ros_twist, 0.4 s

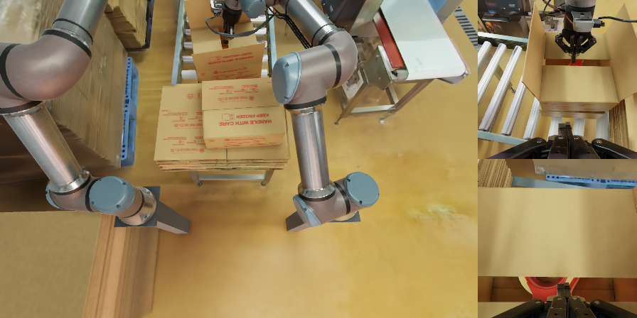R 707 38 1010, -2 23 -97, 99 14 1, 1. L 708 314 1211, 9 -49 -87, -99 -15 -2, 0. Camera -182 -2 1822, 36 -1 -93, -2 -100 0

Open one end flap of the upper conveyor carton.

right_twist: {linear: {x: -0.001, y: 0.015, z: -0.028}, angular: {x: 0.33, y: 0.03, z: 0.00}}
right_gripper: {position: 0.000}
left_twist: {linear: {x: 0.000, y: 0.000, z: 0.000}, angular: {x: 0.00, y: 0.00, z: 0.00}}
left_gripper: {position: 0.000}
